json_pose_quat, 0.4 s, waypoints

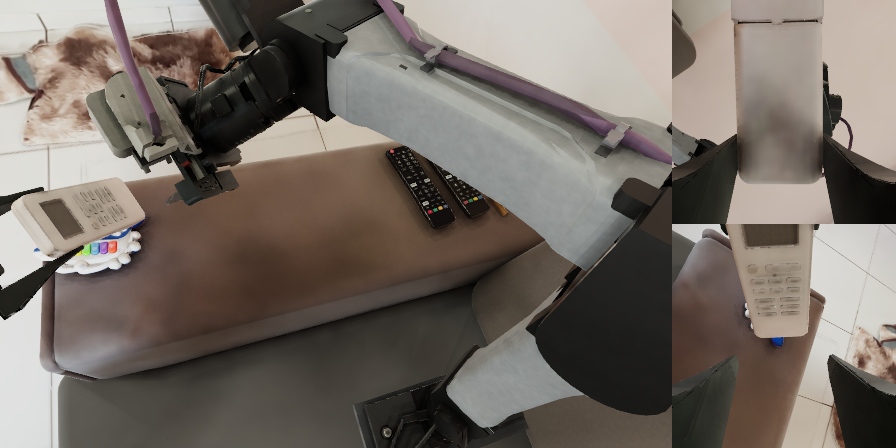R 319 59 211, -7 85 -52, 85 32 42, 67. L 273 156 211, 46 -87 -17, 82 34 46, 59. Camera 55 1 586, 38 -26 -89, -29 -95 16
{"right": {"position": [0.319, 0.059, 0.211], "rotation": [0.265, -0.412, -0.768, -0.413], "gripper": 0.067}, "left": {"position": [0.273, 0.156, 0.211], "rotation": [0.614, 0.544, 0.540, -0.188], "gripper": 0.059}}

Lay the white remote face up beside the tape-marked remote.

{"right": {"position": [0.303, 0.065, 0.245], "rotation": [0.278, -0.363, -0.767, -0.450]}, "left": {"position": [0.269, 0.157, 0.233], "rotation": [0.644, 0.536, 0.507, -0.205], "gripper": 0.018}}
